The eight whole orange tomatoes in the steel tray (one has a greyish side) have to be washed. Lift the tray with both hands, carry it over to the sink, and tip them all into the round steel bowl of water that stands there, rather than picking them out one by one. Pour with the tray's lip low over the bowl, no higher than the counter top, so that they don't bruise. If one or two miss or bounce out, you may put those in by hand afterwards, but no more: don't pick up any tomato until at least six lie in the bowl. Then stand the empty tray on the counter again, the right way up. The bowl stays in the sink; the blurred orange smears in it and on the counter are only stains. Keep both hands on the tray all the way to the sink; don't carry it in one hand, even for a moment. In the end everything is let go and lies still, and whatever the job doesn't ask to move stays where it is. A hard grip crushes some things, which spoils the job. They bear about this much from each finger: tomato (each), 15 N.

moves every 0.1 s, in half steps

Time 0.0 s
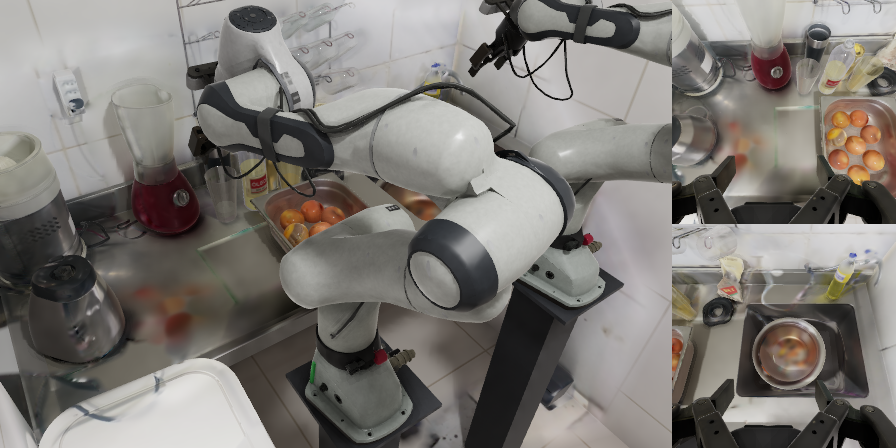C540 R596647580473588539583501555088e665600445 L445649479474589539584500555088e544600364

R487508495496500498460 L500510504501502494460
R473516491492498499460 L503522510501504488460
R450532481484496498460 L504540518503510475460
R427542474476496499469 L507556527504514465467
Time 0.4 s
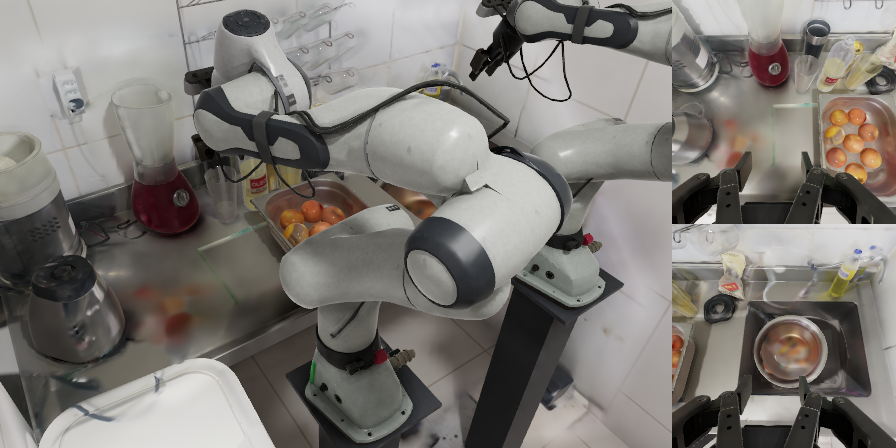C540 R594649579473589537583502556051e665599447 L445652479479590539584496554052e542599365

R421544475474496499485 L508556531504516465482
R415544473472498497493 L506558536504518461492
R413542476472498497500 L504554540506518461500
R417534479473498497500 L500544540506516465500
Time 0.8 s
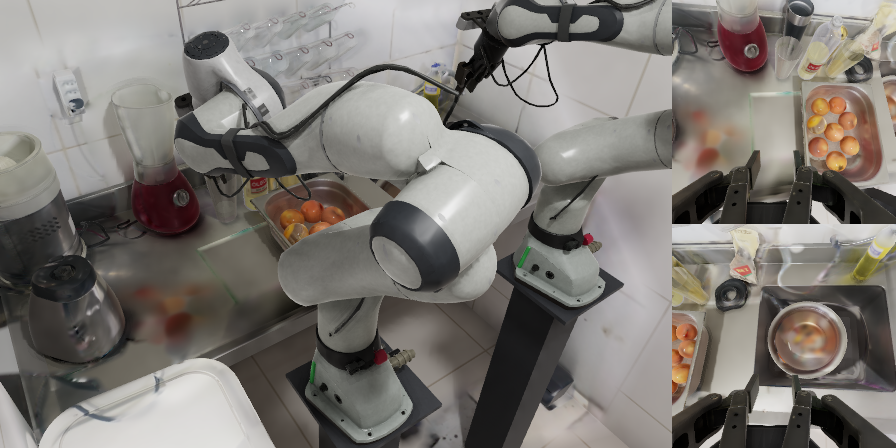C540 R583657574474593525581507558040e664592454 L447662481499591541585479548039e531592367

R415534479472498497500 L498544540506516465500
R411536480470498497500 L496546541506516463500
R417532481472498499500 L496542539506516465500
R413536479472496497500 L496546537504516465500
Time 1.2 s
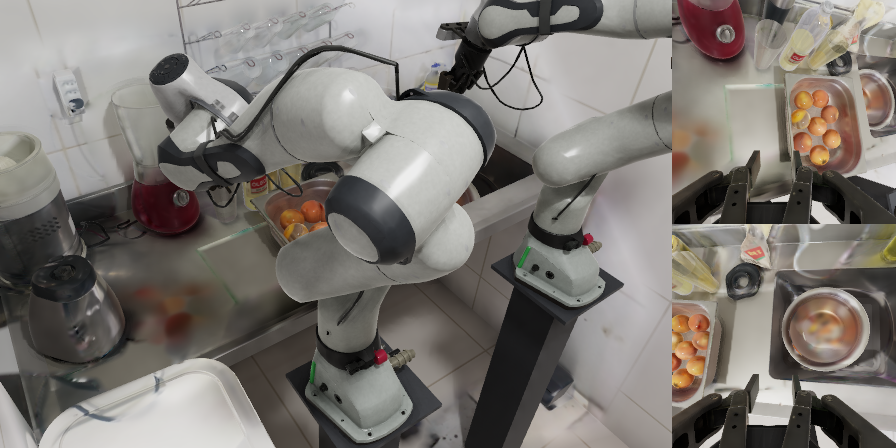C540 R573664570475596513580513559040e660585464 L448671485518588544583463542039e519585372

R411538478472496497500 L496550537504518463500
R415534477473498497500 L498546534502516466500
R413538477472498497500 L498548534502518464500
R411540476470498497500 L498550534502518464500
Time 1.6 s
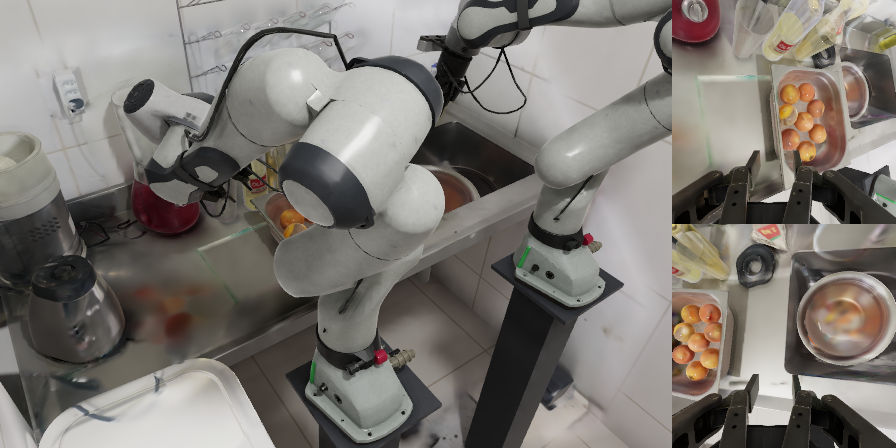C540 R565670566476597503579517559040e655579474 L449678489534583544578449536039e507580379

R415538479472498497500 L498546532502516466500
R413542477472498497500 L495550531502516466500
R411544476472498497500 L495552531502518464500
R417540477473498497500 L493548529502518468500
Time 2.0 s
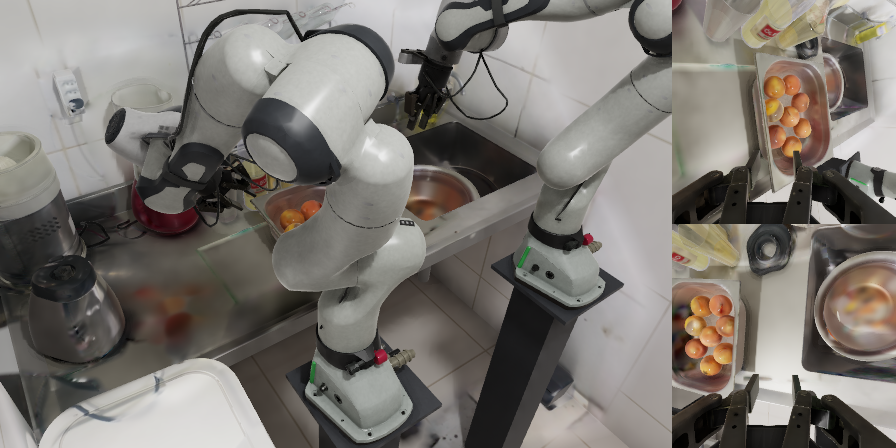C540 R553678562478597489578524558040e646574486 L451686492554572543568432528039e495575397

R415542477472498497500 L489554529502518468500
R413546476472498497500 L487560532502518468500
R419542477472498497500 L487558530501518472500
R419548475472496497500 L485568528499518472500
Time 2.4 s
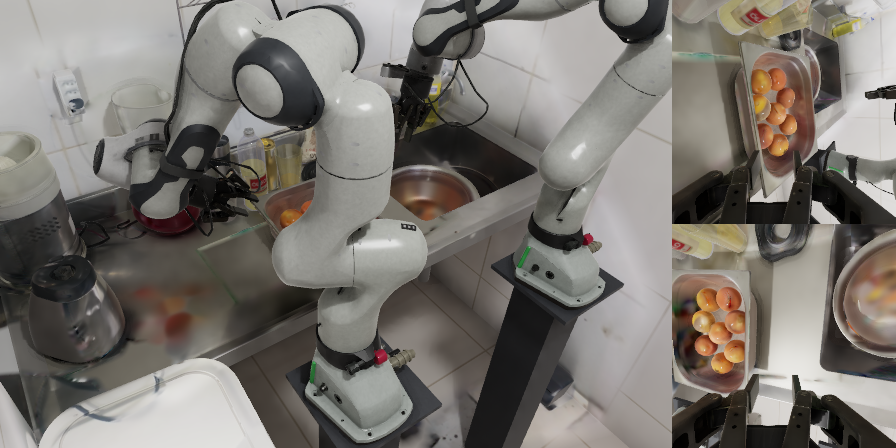C540 R544686558480595477578529555040e636572497 L453693496569559541556420522039e488576424

R417550473472494497500 L487574530499520470500
R421546475474494499500 L487568526501518472500
R420552473472492499500 L489570523501518470500
R420556471470492499500 L491568523504516465500
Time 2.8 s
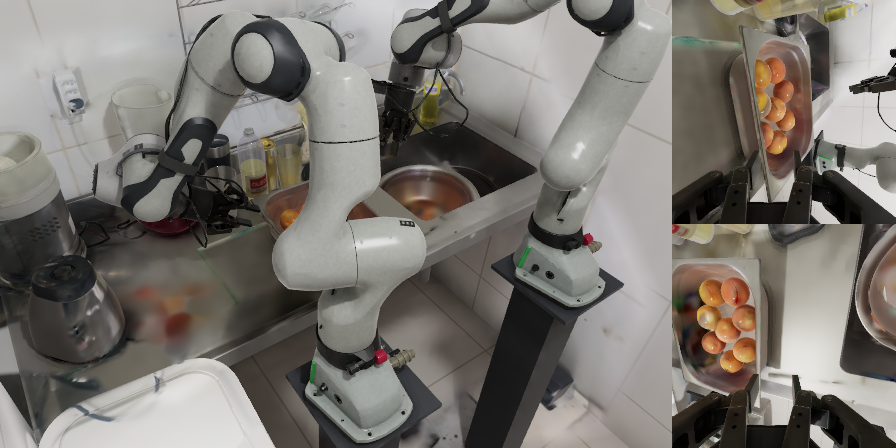C540 R535694553483592466578534552040e625573506 L454703499581548534545412518039e482587452

R427552474472494501500 L492554523506514467500
R431554475474494501500 L492550521506512467500
R439550479476494501500 L492542519507512471500
R445542478478494500500 L492534519507510473500
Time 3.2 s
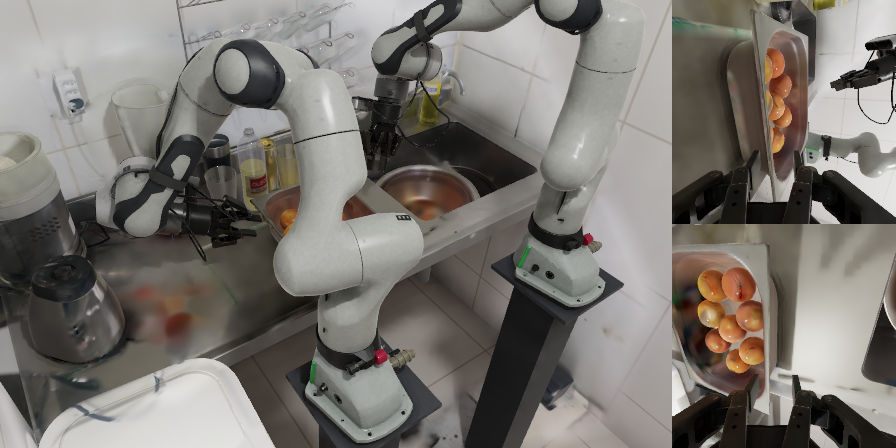C540 R528703550485588455578538550040e614576514 L454712501589535529531406515039e472601465

R452534481480496502500 L494526517508508477500
R456524485482496504500 L494520515508506481500
R464518486486496504500 L493514513508506485500
R469514489488496503500 L493508511507504487500
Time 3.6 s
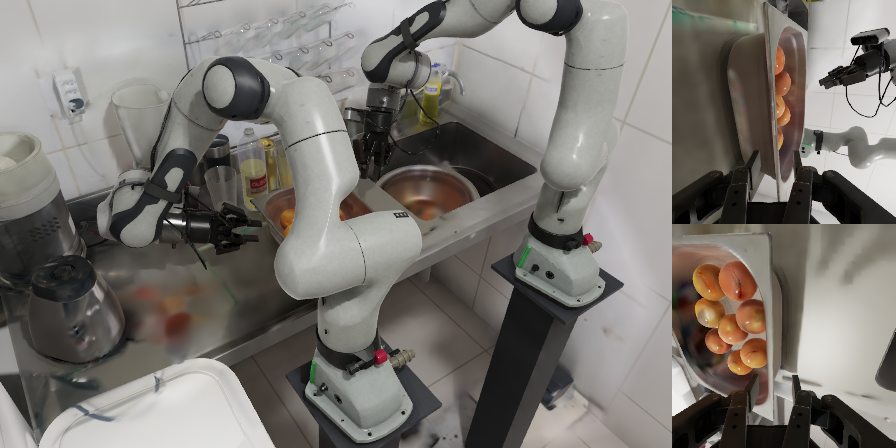C540 R525708548487585450577541549040e608579519 L455717502593526526523404514039e466609469

R473512489488498503500 L495504511507502487500
R475510489489498505500 L495504511507502489500
R475510489489498505500 L495504511507502489500
R477512489489498505500 L497506508507502489500
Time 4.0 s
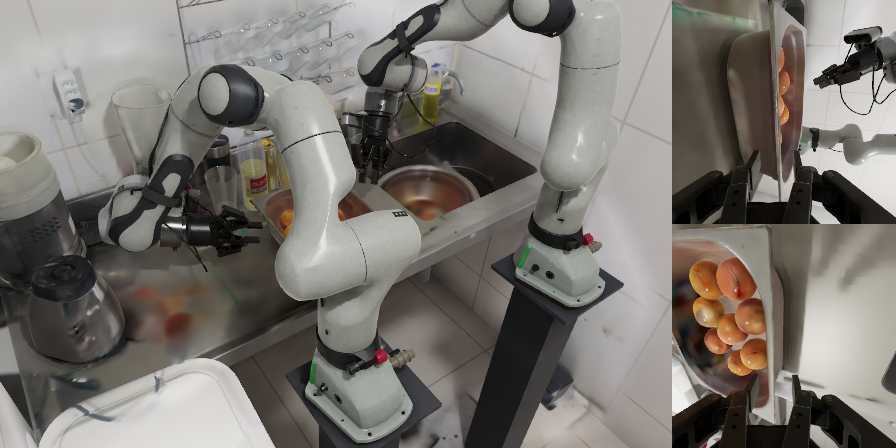C540 R524711547487584447577542548040e605581521 L455718503595522524519403513039e464613470

R477508491490498503500 L495504509507502491500
R477504492492498505500 L495500507507500493500
R477498494492498505500 L493496507508500495500
R479494496492500505500 L493494507506498495500
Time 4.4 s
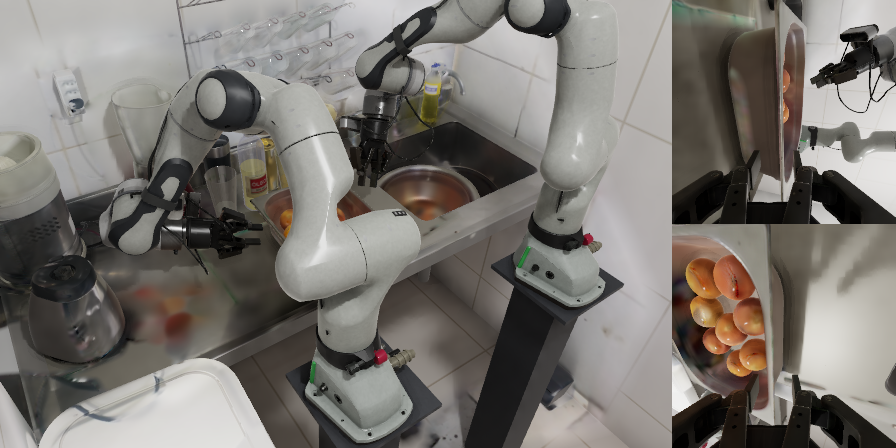C540 R523713546488583446577542548040e604582522 L455720503595520523518402512039e462615471

R481492496494500505500 L493492507506498495500
R481494496494500505500 L495492507506498495500
R486496498496500504500 L494494505
R490498499 L496498502
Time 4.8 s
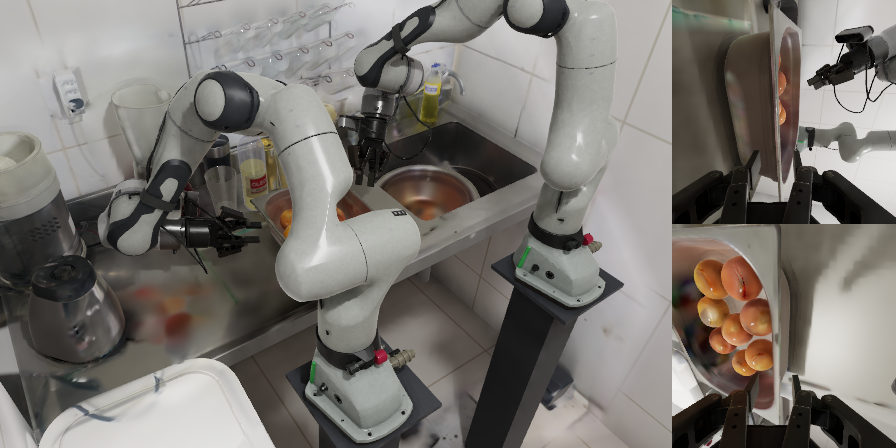C540 R521712545487582444576544547040e603582522 L455719504595518524516402511039e462616470

R496500500
hold
hold
hold
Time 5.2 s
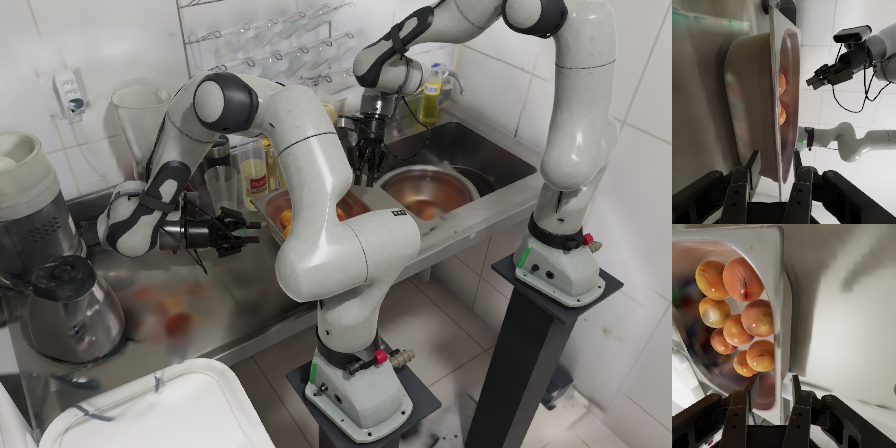C540 R521712545486582444576545547040e603582523 L454719504595517524515402510039e461617471

hold
hold
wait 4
R499512490 L515502504
R496524482 L529504509
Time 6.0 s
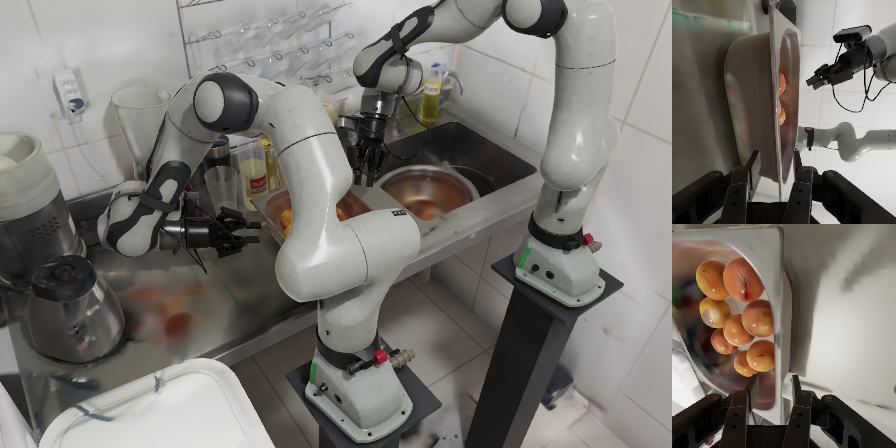C540 R521712545486581444576545547040e603582523 L455719504595517524515402510039e461617471

R495542470 L550508515
R494560462 L566512517
R496564464 L570514514
R498562468 L568512513
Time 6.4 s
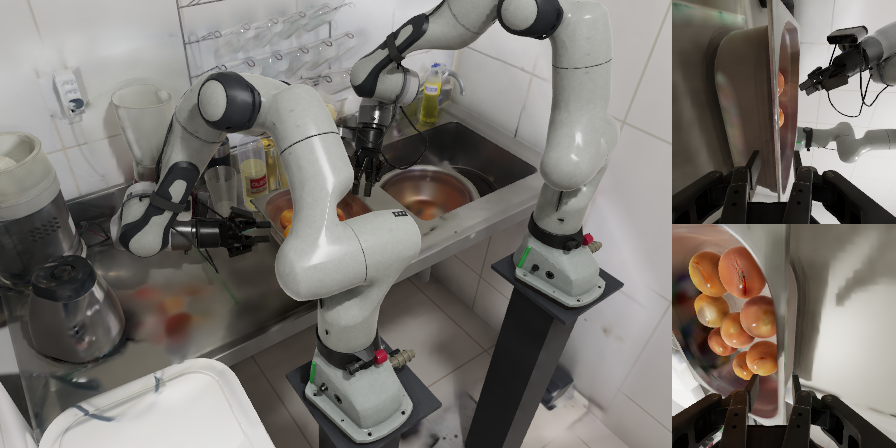C540 R519716541486580442576546546040e600584524 L460720506596515523513401510039e463617472

R499548476 L553506508499498506500
R500534484 L539498504501496506500
R503522492504500500461 L524494501501496506461
R504514496504502500461 L516494500501496506461
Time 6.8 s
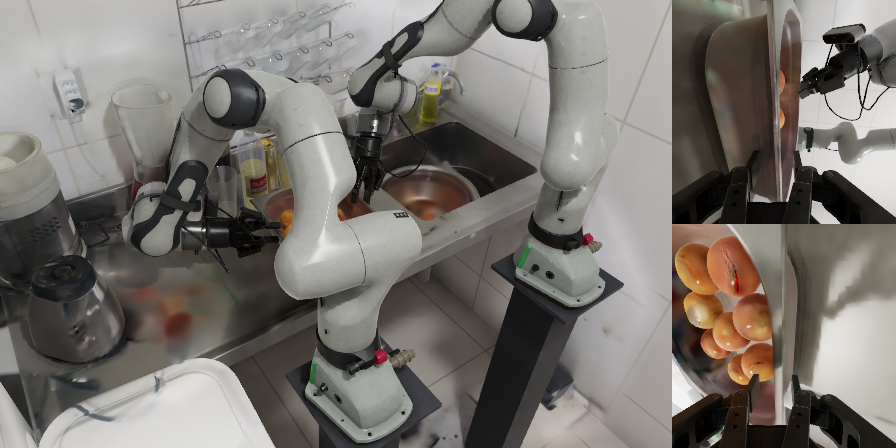C540 R518721538487580442576546546031e598585525 L466722508596515522513401510032e466616473

R504512498506502499462 L512494499501496506461
R504512498506502499478 L512496499501496506476
R502508496504500500488 L516492498500496504488
R502508496504500500488 L518496500500498504491
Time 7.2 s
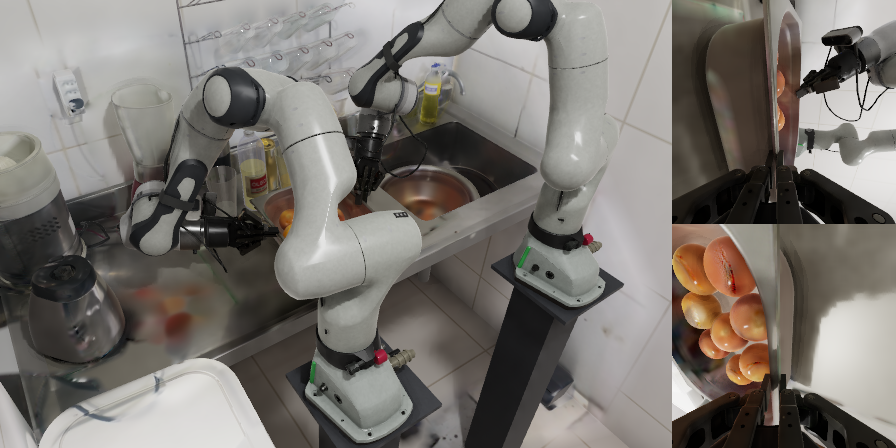C540 R519722538486580442576546545013e598585525 L465721507596516524514402509005e466615473

R502508496504500500488 L520498500498498504495
R502508496 L520498500498500502495
R502508496 L518498500498500502495
R502508496 L518498500
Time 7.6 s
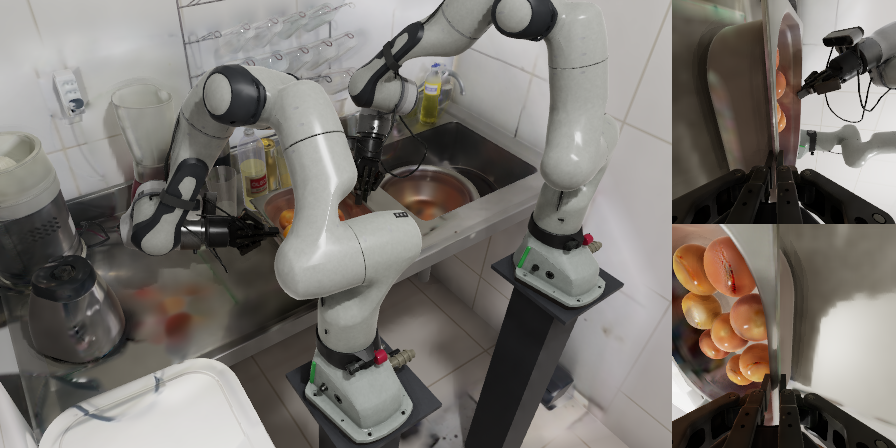C540 R519722538486580442576546546013e598585525 L465721507595518525516402510005e466613472

R502508496 L518498502
R502508496 L518498502
R502508496 L518498502
R502498496 L514488498
R502488496 L510478497
R502468496 L510458497
R502448496 L510438497
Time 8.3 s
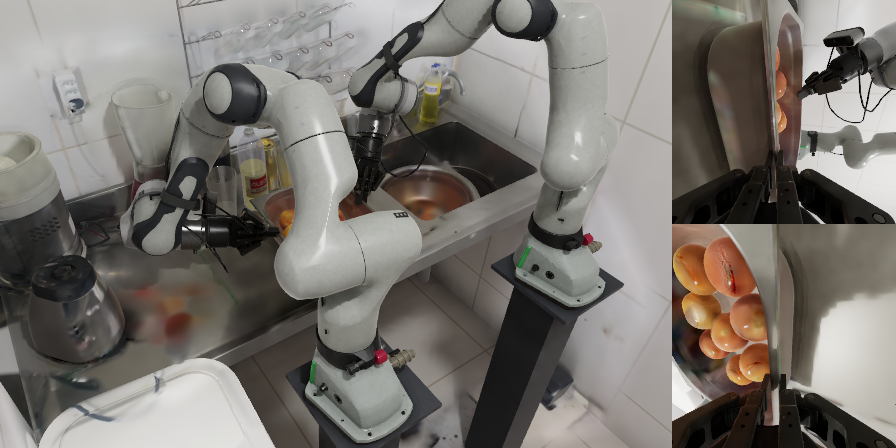C540 R519722538486580442576546546013e598585525 L465721507595519525517402510006e467612471

R502448496 L510438497
R502448496 L510440497
R501450494 L509444495497504494495
R503454492 L509450495497504494495
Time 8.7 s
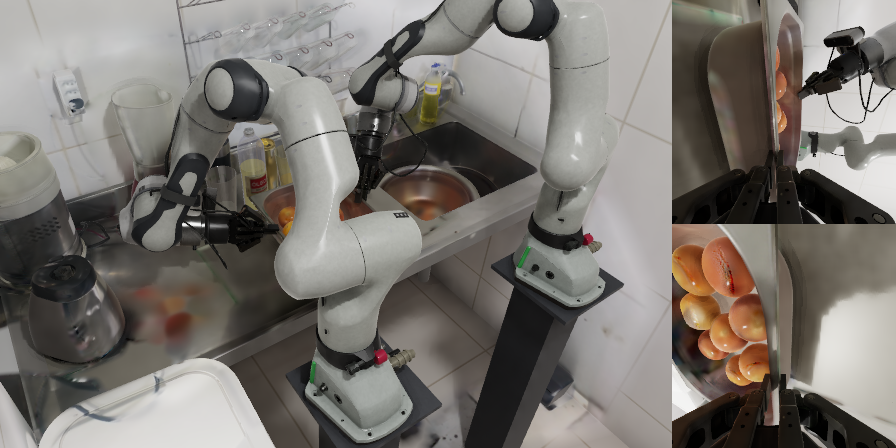C540 R518721539486580442576547546013e599585525 L465719507594521526519402510006e468610470

R503458492 L509456495497504492495
R501466494 L509466495499504494495
R500478496 L508478497499502494495
R498492498 L506490499
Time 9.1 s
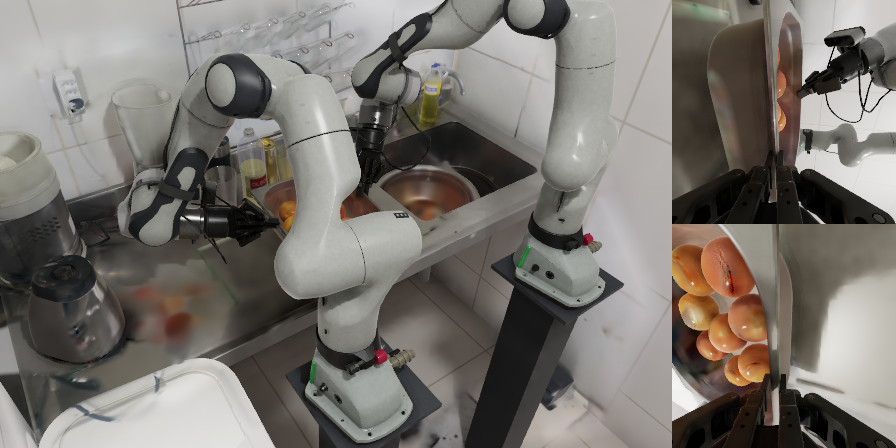C540 R519715537486581443576545546013e602582521 L466713507595519524517402510006e469607468

R496502500 L504500502
R494508503 L502504502
R494508503 L502504504
R492508503 L500504504
R492508503 L500504504
R492508503 L500504504
R490508503 L500504504
R490508503 L498504504
R490508503 L498504504
R490508503 L498504504
R505504511 L511502511
R519500522 L522498520
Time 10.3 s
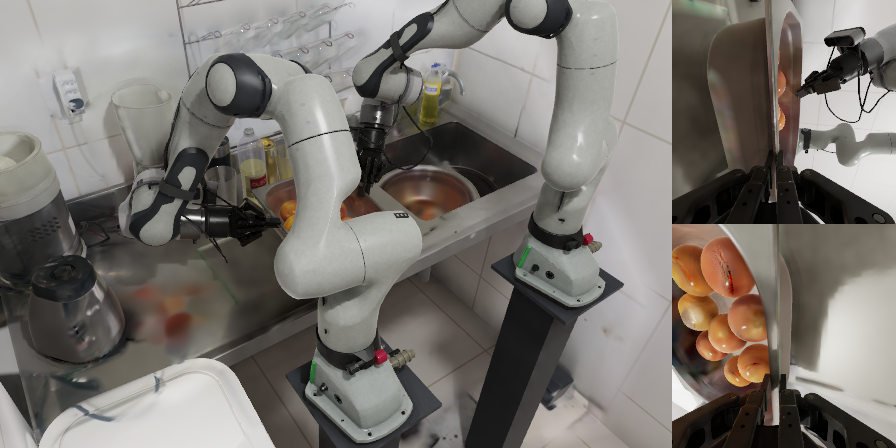C540 R520715537487581443577545546013e603582521 L467713506595518524516402511005e469606468

R542494538502500502490 L546492537504500500495
R562488553 L566486551
R573480560505500506490 L575482562506498503495
R580476564503500508490 L580484568507496505495
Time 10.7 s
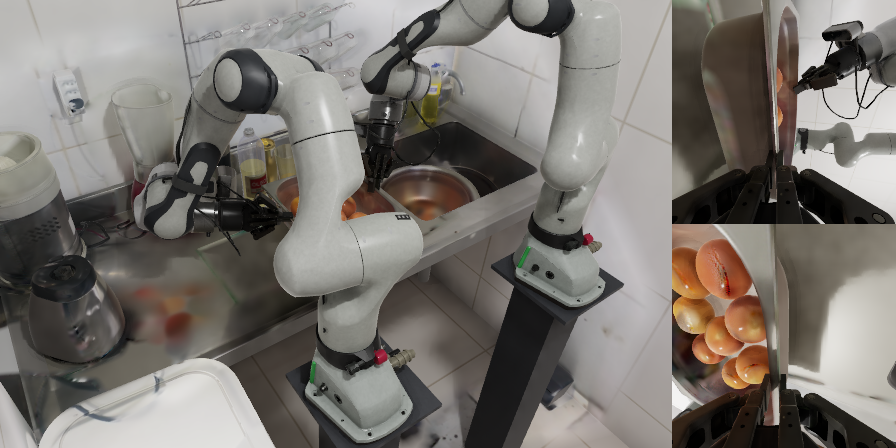C540 R529714544488582444577543547013e606581521 L476711512596517521515402510005e473604469

R580476564503500508490 L580484570507494505495
R579476562503500508490 L578486568507492505495
R557480546503500508490 L556492554507492505495
R555484546503500508490 L556496554507492505495
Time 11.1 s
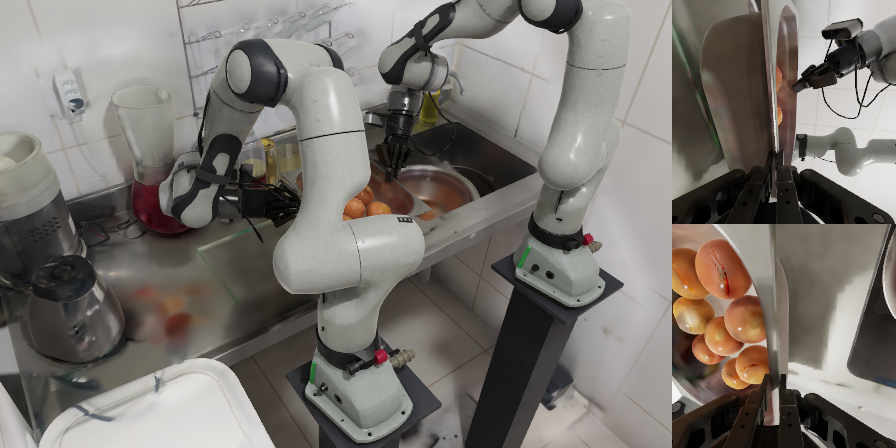C540 R541712552487583446576543548013e611578520 L488708520596518521516402508005e480599468

R556486550505500508490 L557498556507492505495
R565486557505500509490 L566498565509490507495
R552486549505500508490 L553500557507492505495
R556486552505500509490 L555498560507492507495
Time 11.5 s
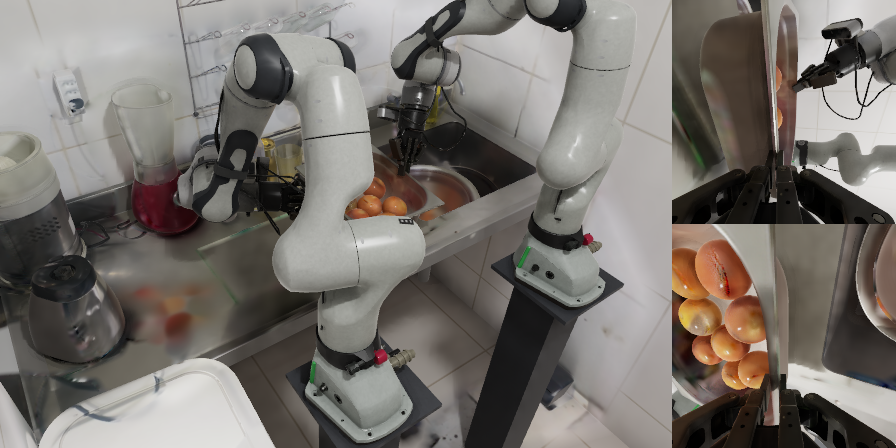C540 R550711559486584448575543549013e615577520 L497708526596518522518402505005e484596467

R558484554505500509490 L557496562509492507495
R565482561505500509490 L564496569509490507495
R552484551505500509490 L551498561507490507495
R554484552505500509490 L553498562509490507495
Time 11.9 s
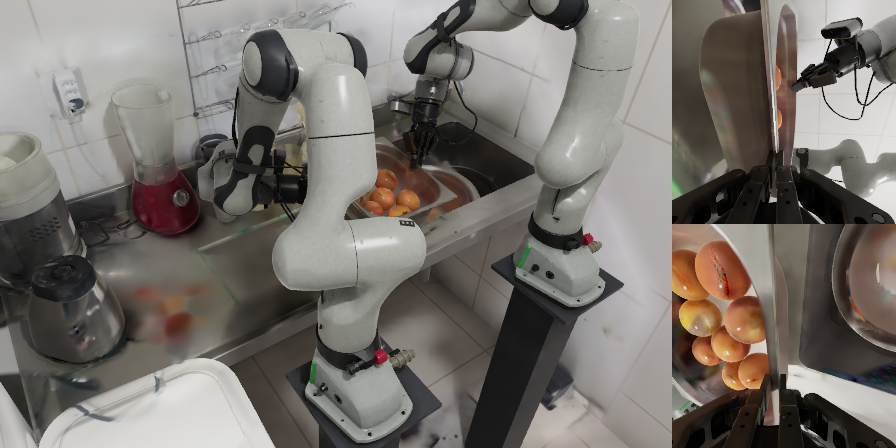C540 R559710566485585450574543551013e618577520 L507707533595519523519402503005e488594466

R557484556507498509490 L554498566509490509495
R561482562507498509490 L560498572511490509495
R550484551505498509490 L547500563509490507495
R552484555505498509490 L550500567511490509495
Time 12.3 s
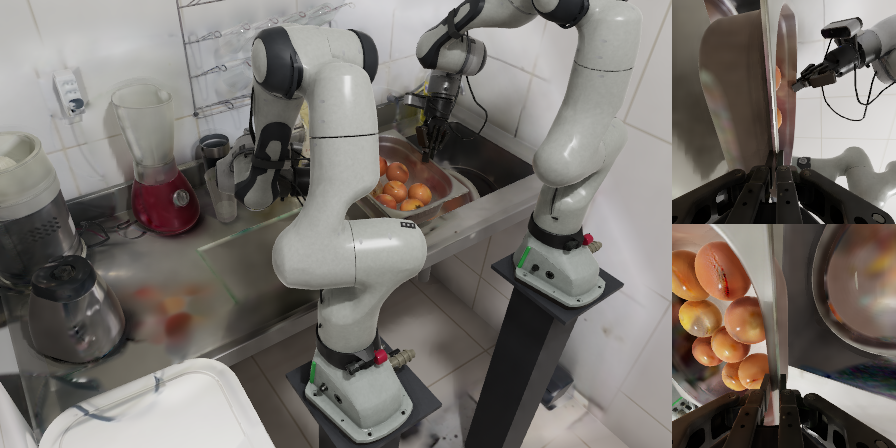C540 R567710573483587453573543553013e620577521 L516706539595520525521402500005e492593466

R553484559507498511490 L550500571511490509495
R558482568509498511490 L557498578513490511495
R545482559507498511490 L542500570511490509495
R547482563509498511490 L545500576513490511495
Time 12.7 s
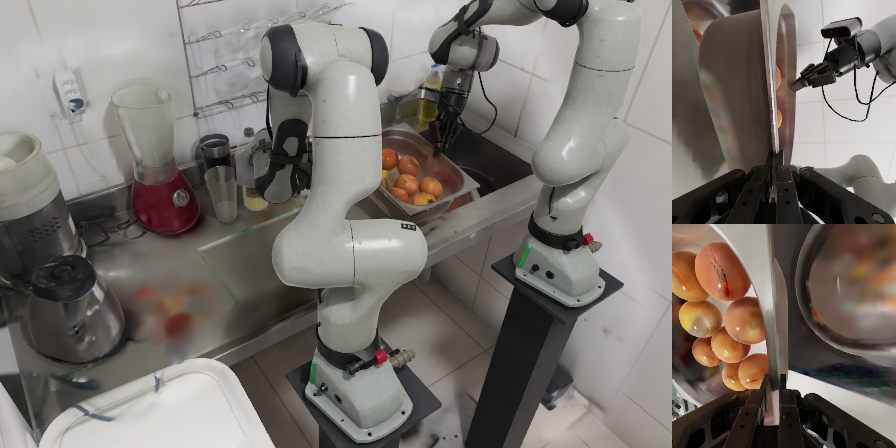C540 R577709581481588456571543555013e623576522 L526705546594522526524403497005e496592466

R548484569509496511490 L545500580515490510495
R555484578511496513490 L552502589517490512495
R544486568509496511490 L539504580515490510495
R544490572511496513490 L540506586517490512495
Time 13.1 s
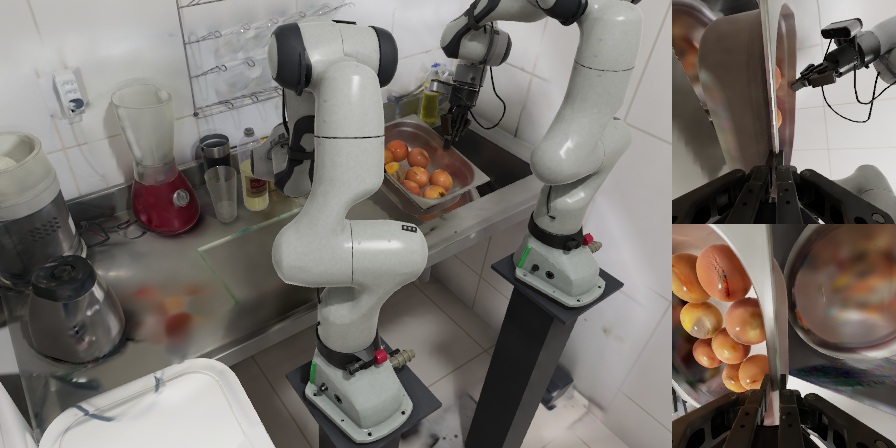C540 R585708589478589460569543558013e625576523 L535704553593523529526404493005e499591466

R545492578511496513490 L540508592520490514495
R552496585513494513490 L545510600522490516495
R540498574511496511490 L534512591518492514495
R539506580511496513490 L533518597520492516495
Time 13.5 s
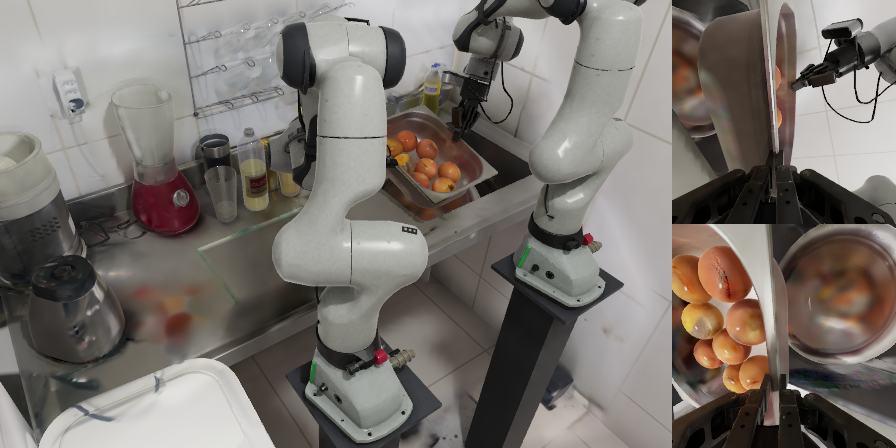C540 R593706598475591466567542561013e626577524 L544703560592524531529405488005e503591466

R534514589513494513490 L528524606522490518495
R536520603516494516490 L529530617524490519495
R526522588512496515490 L518532607522490516495
R518530593514496515490 L511540614522490516495
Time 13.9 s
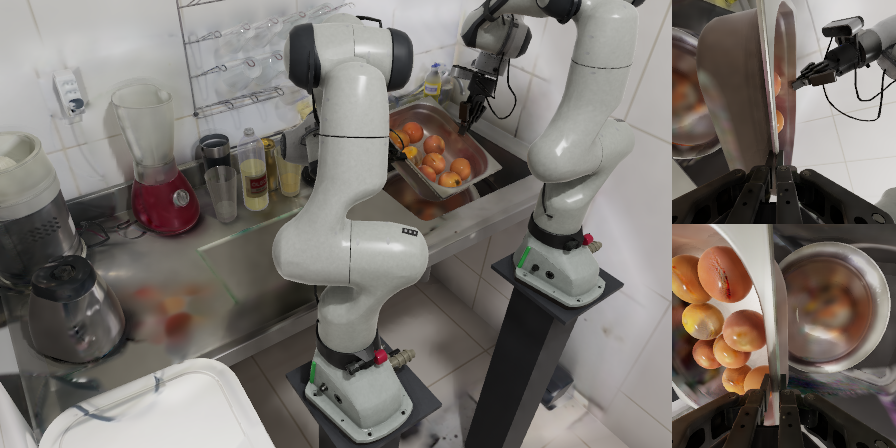C540 R599706607471592472563540566013e627578527 L550703569590527534535408482005e506593468

R513536599516496516490 L504546622524490517495
R510540612518496518490 L501552635526490519495
R508536592514498515490 L495546617522492516495
R507540596516498516490 L493550621526492515495
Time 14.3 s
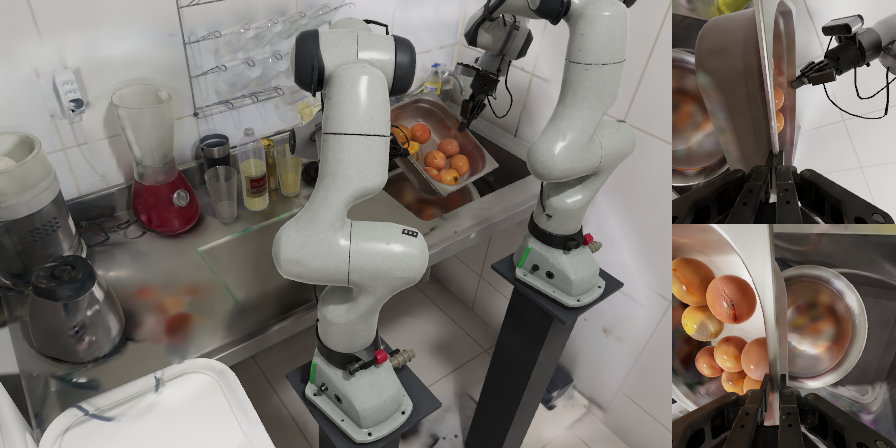C540 R601709618466592479560538570013e625581534 L553706579588530537540412475005e508597472

R501544600518498520490 L490554626530490519495
R498546609523498522490 L487556632532490521495
R489552604529498527490 L476562631539490526495
R483558597536498532490 L468564624546490531495
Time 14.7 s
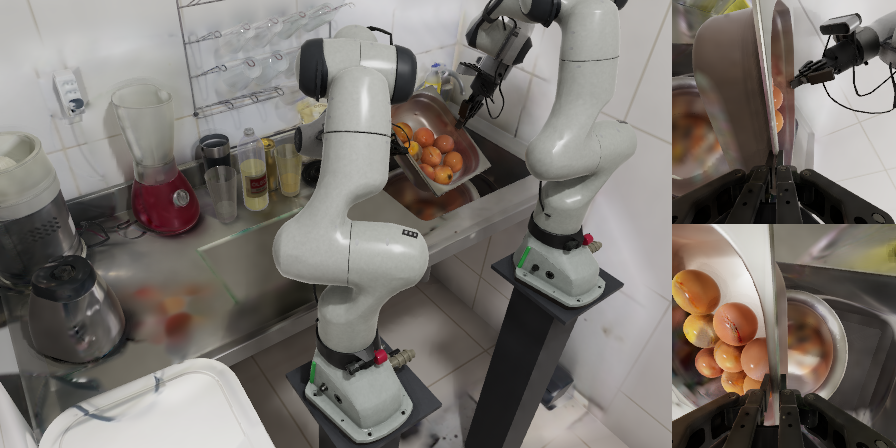C540 R600714631458590490556535575013e624585540 L553711590585532542548420464005e509603477

R479558581540500536490 L462566611548490533495
R479558567540500536490 L463562599550492535495
R484546552540500536490 L464550589550492535495
R489536544540502534490 L463538583550492537496
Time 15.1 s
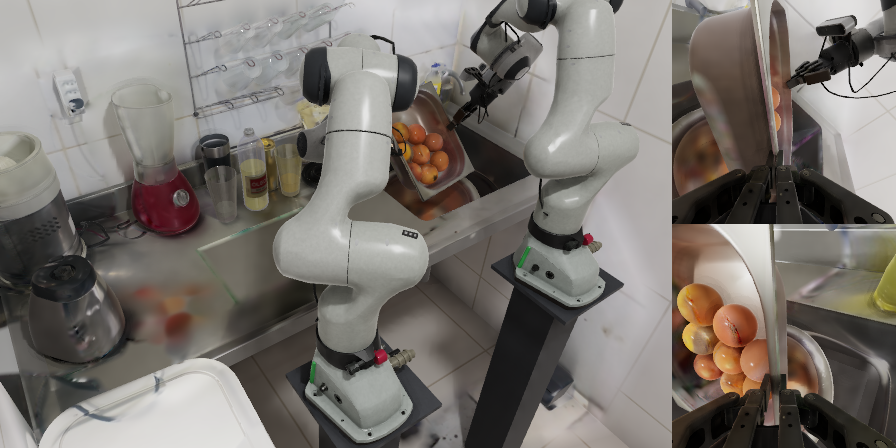C540 R596719640444583505550528582013e625588546 L551717597580535548558435450004e511608481

R492524537538502534490 L466524578548494537496
R494516533538502532490 L466512576546494537496
R495514529536502532490 L468506574544494535496
R496514523534502532490 L468506570544494535496
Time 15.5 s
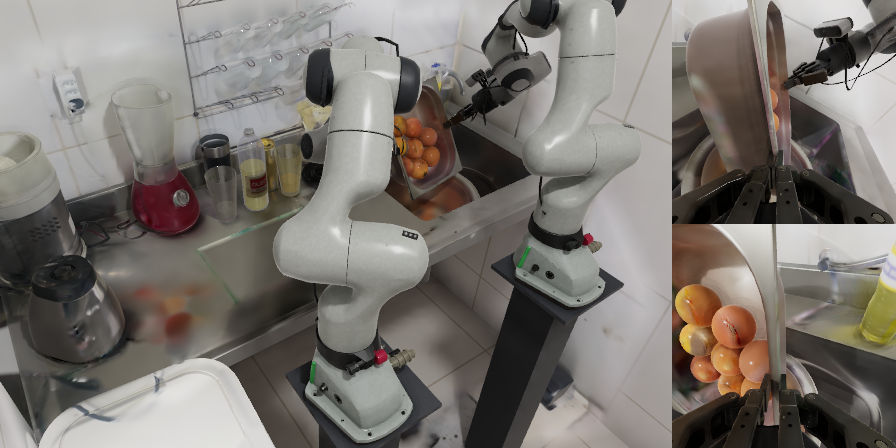C540 R593720646431569523547518587013e628590549 L549718602575536556566458438004e512609482

R502518514532500531490 L471506562542494536496
R505520508530500531490 L472506557542494536496
R508522501527502529490 L477504551538492534496
R509524495527502529490 L479502547538492532496
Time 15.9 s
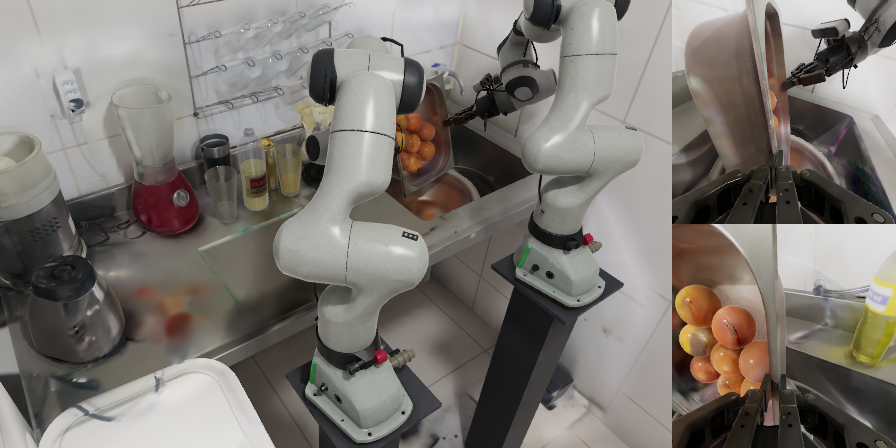C540 R593719648422554532545511589013e632593552 L549718604571536561570478432004e514609481

R511526491525502527490 L478500541536494530496
R510526485523502526490 L478498535533494528496
R508526483521502524490 L477496533531494527496
R508524479521502522490 L477494531529492527496
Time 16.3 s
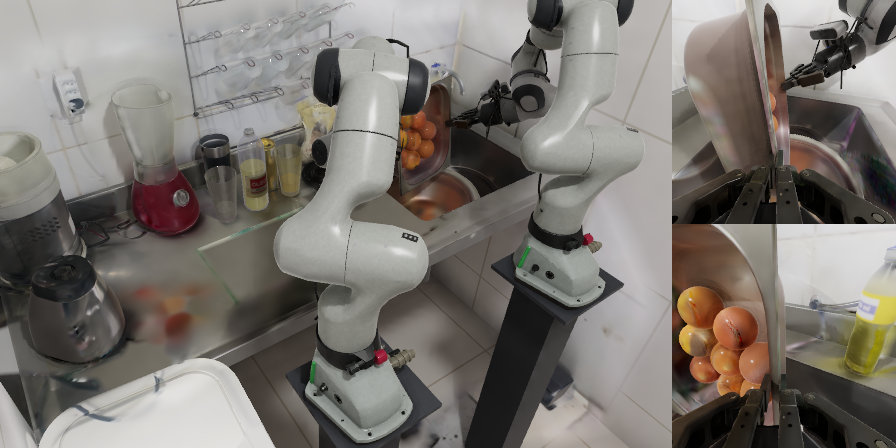C540 R595720649418542538544506590013e636595555 L551719604568535564571493429004e516609481

R508524477521502522490 L477494527529492525496
R509524473519502522490 L478492523529492525496
R507524473514502519490 L476490523525492521496
R507524471514502517490 L476488519522492520496e528498495
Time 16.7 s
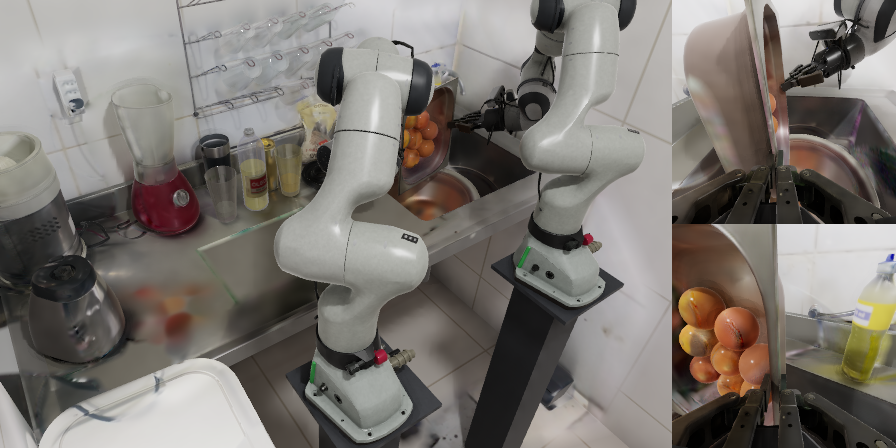C540 R597720648415533541544502590013e639598557 L553720603566534567570504429004e518609481

R507522469514504517490 L476488519522492520496e533498492
R505520471511504513490 L474486521520492516496
R505522473507504511490 L475486525518492514496
R502520478505502508490 L471486527515494510496
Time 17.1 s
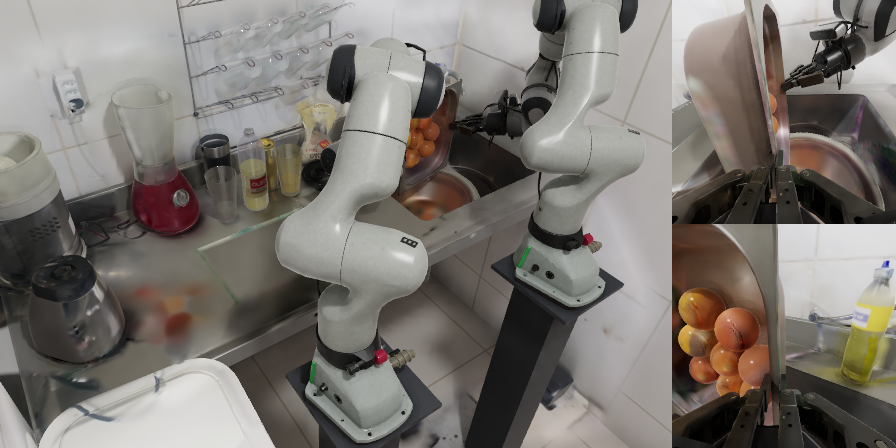C540 R598720646414528542544500590013e640599558 L554720602564534569570509430004e522608479

R498520480505502508490 L467486532515494510496
R498518480505502506490 L465486532513494509496
R498520480505502506490e505512511 L467486532513494509496
R500520480 L471486529513494509495
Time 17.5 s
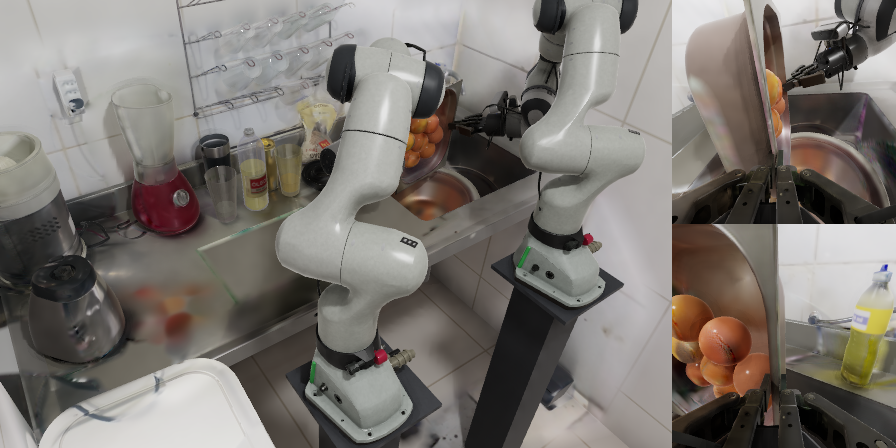C540 R597720646414525544545499589013e641600559 L552719603563534570571513430005e522608479

R504522479 L477488527509494505495
R506520483 L486492522506496503495
R507518487 L496498515
R503516492 L501506508
